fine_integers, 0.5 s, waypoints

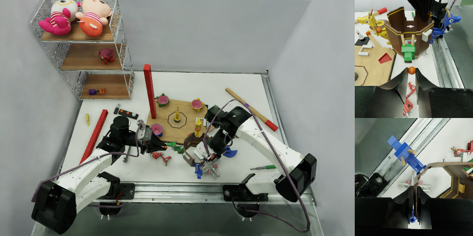R 101 -108 186, -44 47 -76, 73 68 -1, 4. L 153 73 183, -7 -99 -11, -100 7 2, 15. Camera -160 31 953, 51 -2 -86, 1 -100 3
10101,-10784,18586,-9939,-22644,-3575,394,15348,7325,18267,12444,-13104,10963,1479

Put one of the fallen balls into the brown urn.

10078,-10818,18521,-10005,-22685,-3636,0,15963,6567,18189,12797,-12994,11132,0
